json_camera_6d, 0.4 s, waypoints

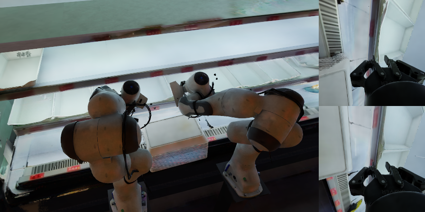R 141 -60 1353, -15 20 97, -28 -95 15, 44. L -176 -14 1296, -16 20 97, -30 -94 15, 40. Camera 1135, 0 -74 -67
{"right": {"position": [0.141, -0.060, 1.353], "rotation": [-0.947, 0.253, -0.198, -0.285, -0.946, 0.153], "gripper": 0.044}, "left": {"position": [-0.176, -0.014, 1.296], "rotation": [-0.942, 0.262, -0.211, -0.296, -0.943, 0.149], "gripper": 0.040}}

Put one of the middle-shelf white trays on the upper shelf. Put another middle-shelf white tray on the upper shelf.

{"right": {"position": [0.126, -0.065, 1.359], "rotation": [-0.968, 0.169, -0.184, -0.198, -0.968, 0.154], "gripper": 0.044}, "left": {"position": [-0.173, -0.020, 1.306], "rotation": [-0.965, 0.176, -0.195, -0.208, -0.966, 0.156], "gripper": 0.040}}
